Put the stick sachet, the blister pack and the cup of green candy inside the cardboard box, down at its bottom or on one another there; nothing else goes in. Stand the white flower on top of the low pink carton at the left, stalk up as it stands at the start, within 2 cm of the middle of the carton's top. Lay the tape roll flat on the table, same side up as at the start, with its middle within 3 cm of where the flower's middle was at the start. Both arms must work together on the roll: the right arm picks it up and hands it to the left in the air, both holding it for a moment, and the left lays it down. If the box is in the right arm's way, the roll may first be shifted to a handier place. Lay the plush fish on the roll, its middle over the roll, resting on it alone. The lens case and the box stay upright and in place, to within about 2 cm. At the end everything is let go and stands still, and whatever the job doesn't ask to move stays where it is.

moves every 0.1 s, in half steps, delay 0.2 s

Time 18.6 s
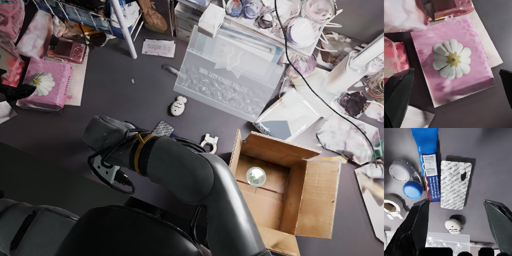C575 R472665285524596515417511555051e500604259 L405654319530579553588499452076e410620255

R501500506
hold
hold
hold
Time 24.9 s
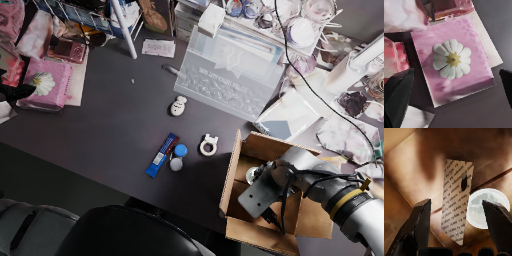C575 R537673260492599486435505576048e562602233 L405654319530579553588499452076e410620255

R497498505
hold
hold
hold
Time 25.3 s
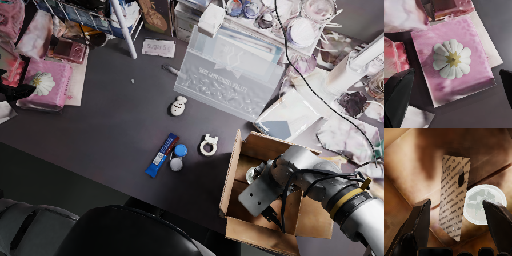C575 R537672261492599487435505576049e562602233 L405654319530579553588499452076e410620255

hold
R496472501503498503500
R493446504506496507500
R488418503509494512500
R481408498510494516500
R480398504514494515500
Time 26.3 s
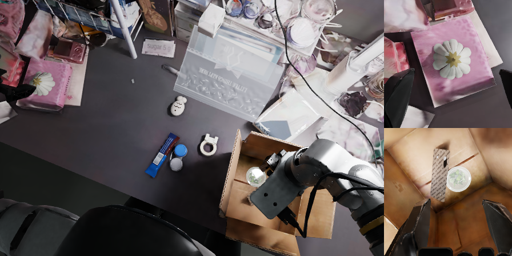C575 R537651264486599499432492573049e563592226 L405654319530579553588499452076e410620255

R444388541520498518500e493482514
R415412550514496517500e486488548
R391432553509494514500
R374464549501494504496
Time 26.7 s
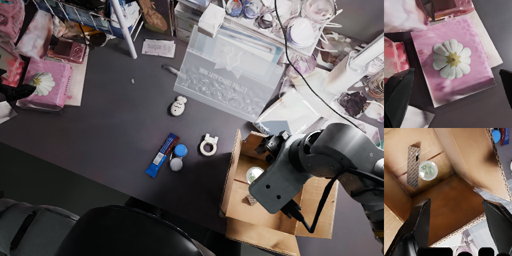C575 R529630271477597511430476567049e561586227 L405654319530579553588499452076e410620255

R374488541493496497500
R378524530489498488495
R389550525487500480500
R402576518489500472500
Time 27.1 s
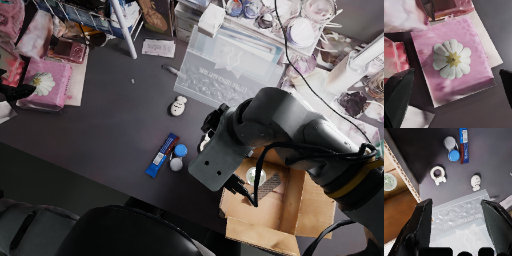C575 R508624278475596510425474560046e554583242 L405654319530579553588499452076e410620255

R411588516493502469500
R431602512498502466500
R443612509502500465500
R462612506506500464500
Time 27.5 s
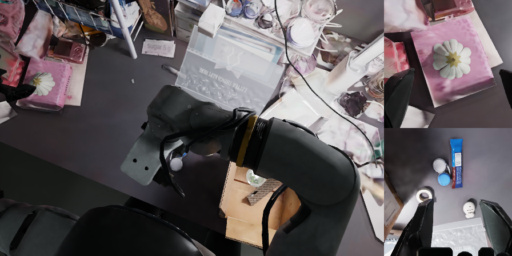C575 R485639278492600499418494556043e531586259 L405654319530579553588499452076e410620255

R475610506509500467500
R491588506510500473500
R499568506510500479500
R507534511510502488500
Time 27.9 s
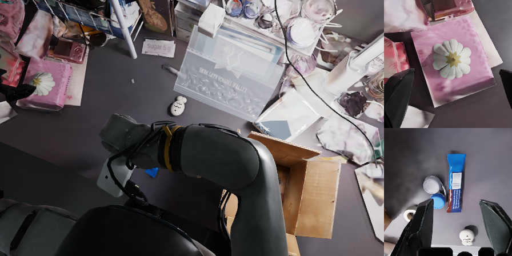C575 R475659275512599500415511551043e512595263 L405654319530579553588499452076e410620255

R507514513507504494500
R507502511
R504500507
R504500507
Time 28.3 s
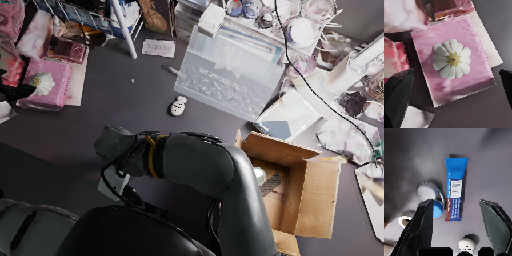C575 R475665275519598503415515551043e507600262 L405654319530579553588499452076e410620255

R503500505
R503500505
R501500504
hold
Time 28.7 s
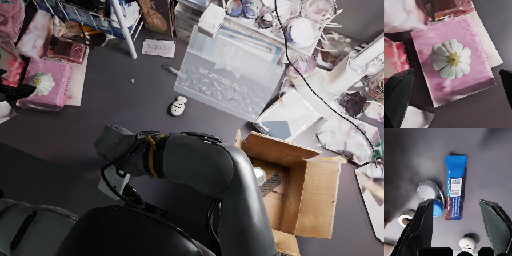C575 R475665276519598503416515552043e507600262 L405654319530579553588499452076e410620255

hold
hold
hold
R502526502
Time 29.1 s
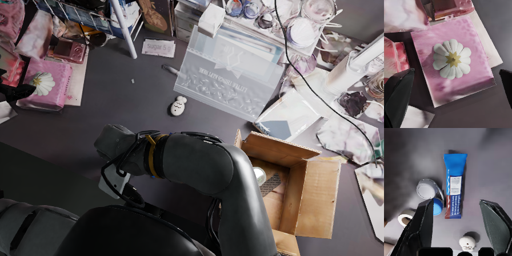C575 R476665276519598504416514553043e506600262 L405654319530579553588499452076e410620255

R503552503500502500500
R510564506
R514562507
R516550507
R512540506
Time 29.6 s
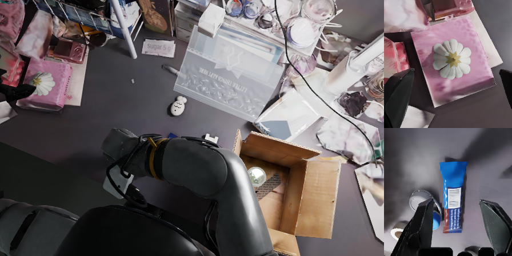C575 R476672276519598503417514554043e506605261 L405654319530579553588499452076e410620255

R507522505
R502510502
R502508498500500500476
R502506498500500500476
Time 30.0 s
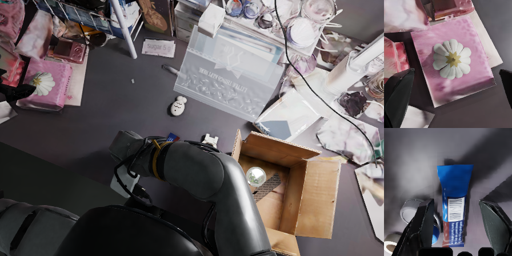C575 R478679277519598504417514554042e505609260 L405654319530579553588499452076e410620255

R505506495497500497487
R505506493497500497491
R505506495498500498491
R505506495498500498491
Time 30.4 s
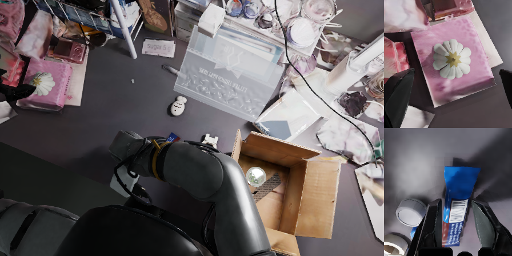C575 R477679278518598505417513554028e505609260 L405654319530579553588499452076e410620255

R505496493
R505486495
R505488493
R503494493498502500495
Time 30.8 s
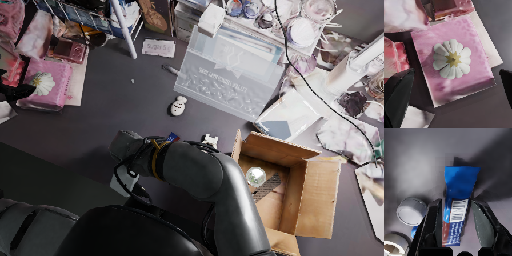C575 R477679278519598505416513553025e505609260 L405654319530579553588499452076e410620255

R499498494
R499498496
R500500500
hold
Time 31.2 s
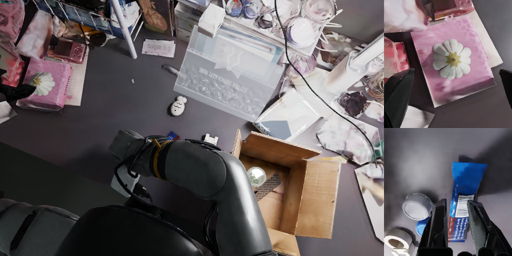C575 R478678278519598505417514554019e506608261 L405654319530579553588499452076e410620255

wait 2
R500494502500508500525
R499488506500514498525
R495492505498516498513
R492498508498514500500
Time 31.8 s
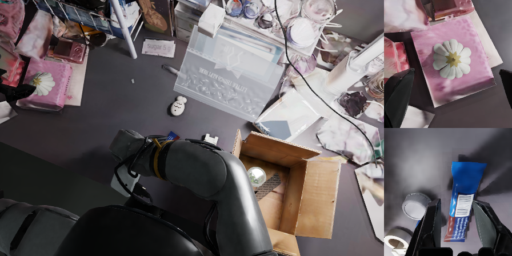C575 R478678278519598505417513554029e506608261 L405654319530579553588499452076e410620255

R495510503498508500500
R500518500
R504522499
R506520501
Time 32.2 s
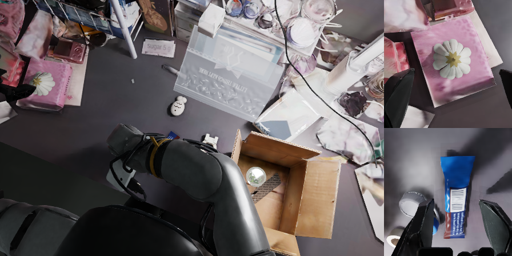C575 R477677279520598503422514561042e504609260 L405654319530579553588499452076e410620255

R504512501
R504508499
R504508499
R502508498
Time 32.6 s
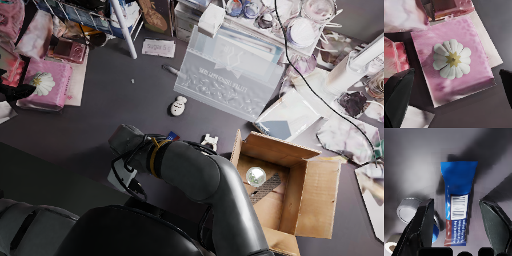C575 R477679279520598501422515561042e504610259 L405654319530579553588499452076e410620255

R502508498
R504508499
R502508498
R502510498
R503510497
R502508498
R502508498
R502508498
R502508498
R502508498
R502506498
R503506497500500500476
R503506497500500500476
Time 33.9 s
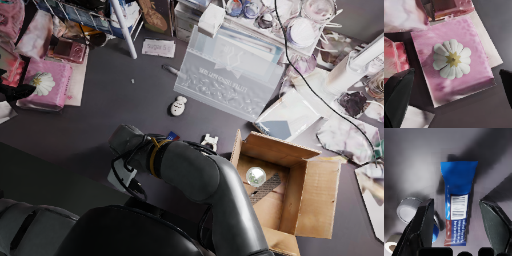C575 R477679279520598501422515561042e504610259 L405654319530579553588499452076e410620255

R505504497500500498487
R503504497500500498491
R503504497500500498491
R503504497500500498491
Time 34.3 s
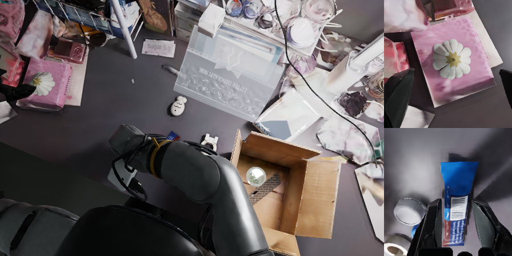C575 R477679279519598502422513562028e504610259 L405654319530579553588499452076e410620255

R503504495
R503504497
R503504497
R503504497
R503504495
R503504495
R503504495
R503504497
R503504497
R503504497
R503504495
R503504495
R503504497
R502490498
R499476496
R497478495
R495488497
R497496497
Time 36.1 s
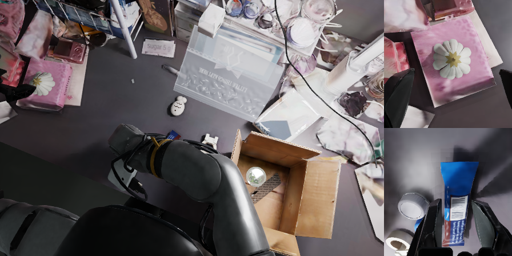C575 R478677280520598503422514561028e504609260 L405654319530579553588499452076e410620255

hold
hold
hold
hold
hold
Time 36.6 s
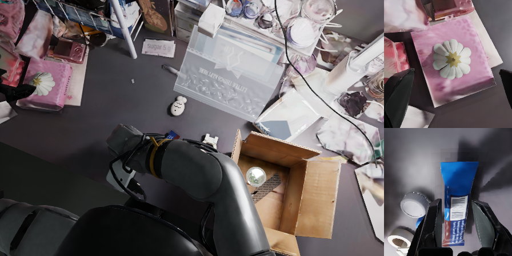C575 R477677279520598503422514561028e505608260 L405654319530579553588499452076e410620255

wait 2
R502466502500498502490
R503434505500494502490
R533414519503488505490
R560412530504482509490
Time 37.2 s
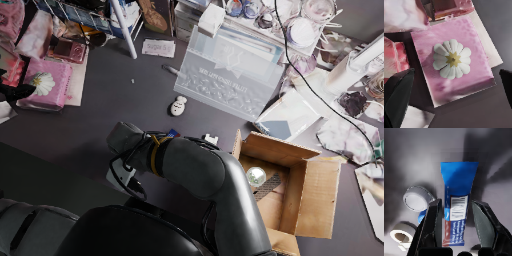C575 R478673280520598504422514561028e507605261 L405654319530579553588499452076e410620255

R578406527507480513490
R573404514509476512490
R563398498511476514490
R557394489511478514490
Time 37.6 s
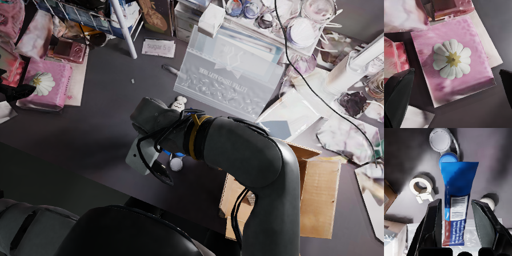C575 R491656287515598509419507558028e522592262 L405654319530579553588499452076e410620255

R549388472512480516490
R544386459510482518490
R549404434504486520490
R555424416502490518490
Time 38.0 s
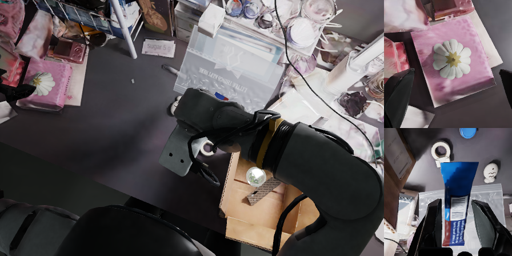C575 R505636286506598518414495552028e540580252 L405654319530579553588499452076e410620255

R561464400493496514490
R562494394486498511490
R560530400477500507490
R558550411470504505490
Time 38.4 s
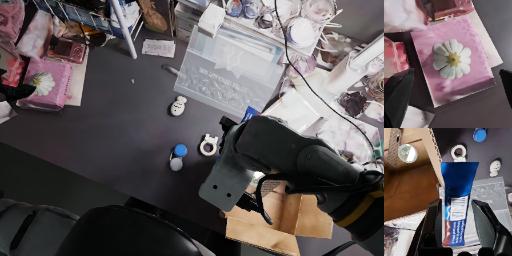C575 R517623272496598519416486552028e554576234 L405654319530579553588499452076e410620255

R546578442466506502490
R540596470467510499490
R535604492470512496490
R537602502474516496490
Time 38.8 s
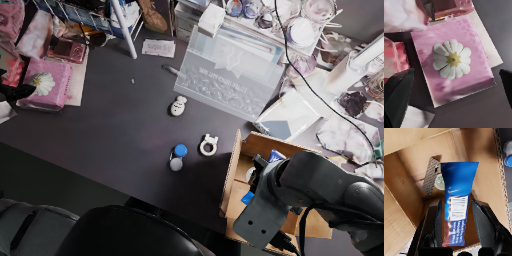C575 R527633258492600501419493558028e560581223 L405654319530579553588499452076e410620255

R532602505479516497490
R532602505483516496490
R528602506486516493490
R528600506488516492490
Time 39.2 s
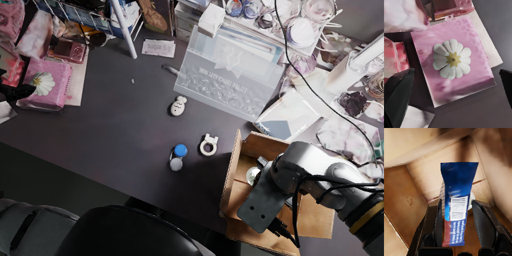C575 R532651257492599485424504565028e561589230 L405654319530579553588499452076e410620255

R522582505492514494490
R520564506494512493490e497546515
R513536505497506497514e499530506
R506516507502502498514
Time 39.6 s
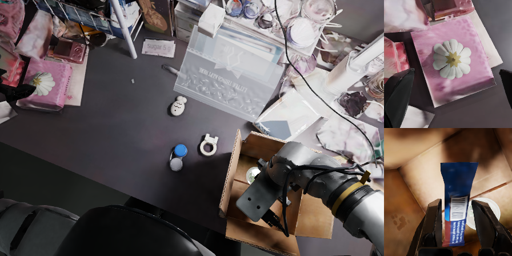C575 R535667257494597478430512571028e561597236 L405654319530579553588499452076e410620255

R504502507504498499510
hold
hold
hold
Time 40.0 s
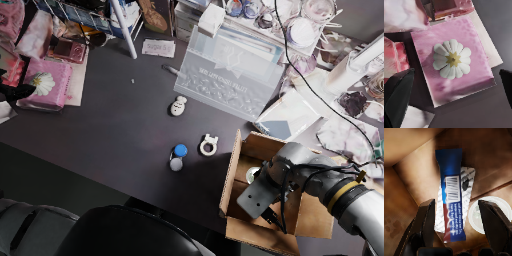C575 R537671258495597478432513572041e561600236 L405654319530579553588499452076e410620255

hold
R497474507505498503500
R497446513511496504500
R496418517517494504500
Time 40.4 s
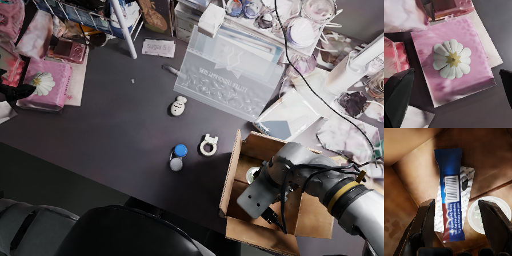C575 R537671258495597478432512572041e561600236 L405654319530579553588499452076e410620255

R487408515518494508500
R482402520522494507500
R479398525524494507500
R476394530526494506500
